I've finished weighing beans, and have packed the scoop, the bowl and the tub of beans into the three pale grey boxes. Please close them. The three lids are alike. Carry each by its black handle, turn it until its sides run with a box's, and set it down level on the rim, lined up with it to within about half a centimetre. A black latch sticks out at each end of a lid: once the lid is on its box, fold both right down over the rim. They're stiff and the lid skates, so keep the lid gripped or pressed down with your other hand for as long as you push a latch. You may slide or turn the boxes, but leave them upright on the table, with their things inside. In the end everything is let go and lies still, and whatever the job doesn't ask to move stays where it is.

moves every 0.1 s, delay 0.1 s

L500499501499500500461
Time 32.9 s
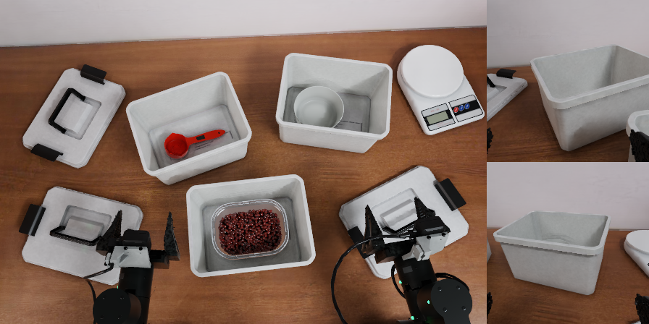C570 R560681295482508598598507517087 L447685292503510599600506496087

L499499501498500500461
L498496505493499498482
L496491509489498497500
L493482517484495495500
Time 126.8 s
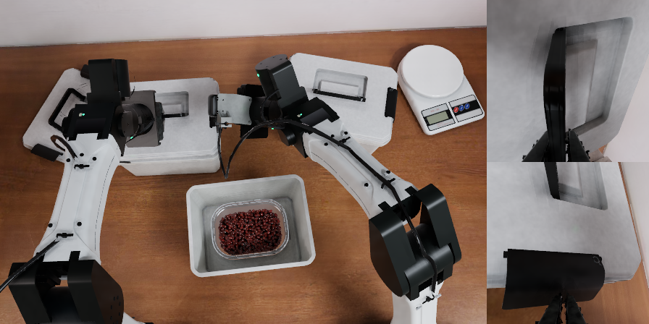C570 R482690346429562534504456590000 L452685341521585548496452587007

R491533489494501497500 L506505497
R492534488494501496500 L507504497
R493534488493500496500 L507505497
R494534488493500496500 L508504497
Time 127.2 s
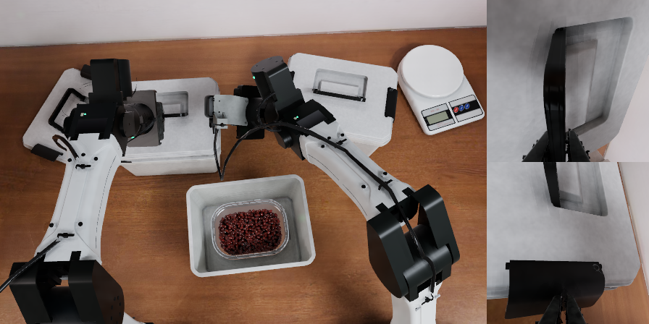C570 R481690346429562535505455589000 L452685342519585549496451587007

R494533489493500497500 L508504497
R494534489493500497500 L507504497
R494534488493500497500 L507504497
R494534488493499497500 L506504497
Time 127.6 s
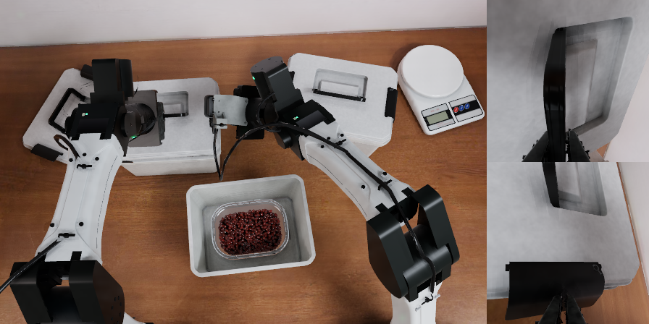C570 R481690346430562536506455589000 L452686342518585549496451587007

R495533487493499496500 L506504497
R495530488493498496500 L506504497
R494524488494498497500 L506503497
R494523489494498498500 L506503497
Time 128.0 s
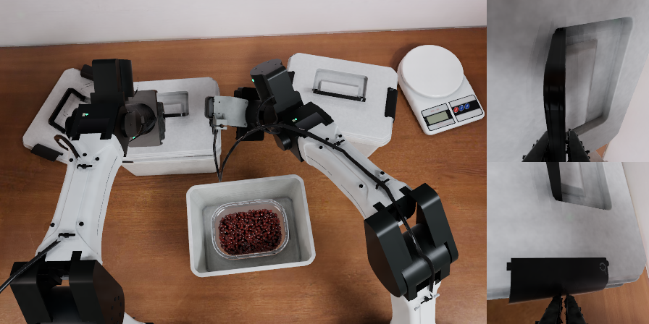C570 R481692346431562536507456589000 L452686342518585549495451587007

R494523489495498497500 L504503497
R495523489495498497500 L503503497
R499522490495497497500 L499502497
R503521492495497497500 L495502496
R512516495495497497500 L492501496
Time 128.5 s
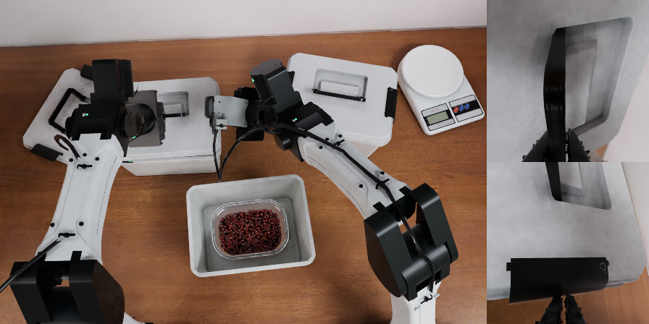C570 R481692346431562536507456590000 L452686342519585549495451587007

R522511497495497497500 L490501497
R522504498496497498500 L491500497
R519493501 L491500497
R512479508503499502500 L492500498
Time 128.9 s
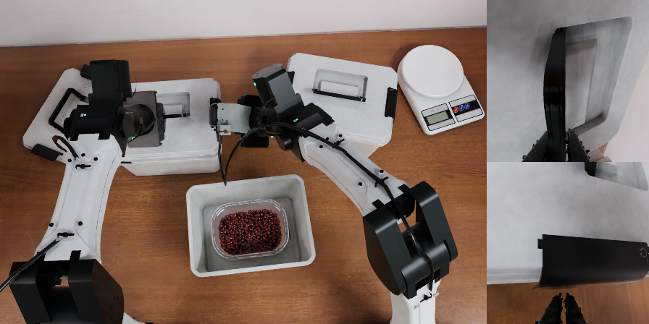C570 R483698342433568529503464593000 L453686342521585548495452587007

R509474511505500502500 L493499498
R508473513506501503500 L492499498
R508472515507501503500 L493499498
R507472515507501503500 L493499498
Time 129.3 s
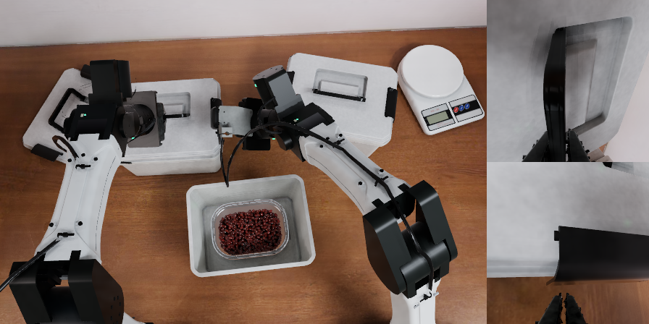C570 R484699341433570526501466594000 L453686341522585548496452587007

R507472515507501503500 L493499498
R507472515507501503500 L493499498
R507472515507501503500 L493499498
R507473514507501503500 L493499498
R505477510506501503500 L493499500
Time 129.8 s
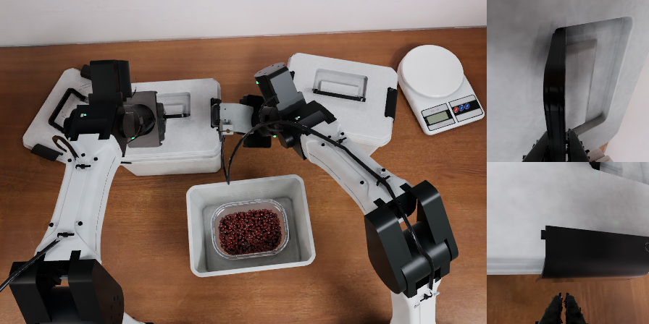C570 R485697342433569528502464593000 L453686341522585548496452587007

R502483504504500502500 L494498500
R499484501503499502500 L495498501
R499485501503499502500 L495498501
R500489501 L496498502
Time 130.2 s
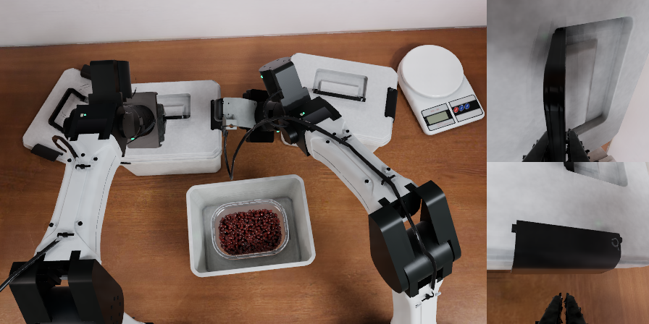C570 R486694344432567530503462592000 L453686341522585547497452588007

R501495500 L496498502
L496498502
R501502500 L496499501
R501503500 L497499501
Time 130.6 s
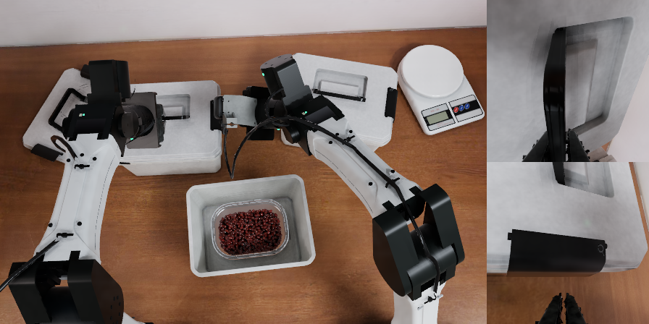C570 R486691344431565530503460592000 L452686341522585547497453588007

R500502500 L497499501
R500502500 L497499501
R500502500 L497499501
R500502500 L497499501
R500502500 L498499501
R500502500
hold
R500502500
R501500500 L499497500
R501499499 L500495500
R502491499 L500493499501500501523
R502484499 L500491500501500501523
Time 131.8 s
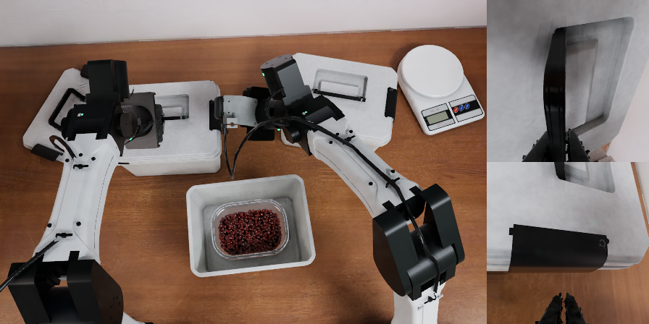C570 R486692344431566530503461592000 L452686340522586546496453588010

R498474500 L500489500502501501515
R494466500 L501489500
R486466500503500501500 L501483497
R479470499503500501500 L500474494
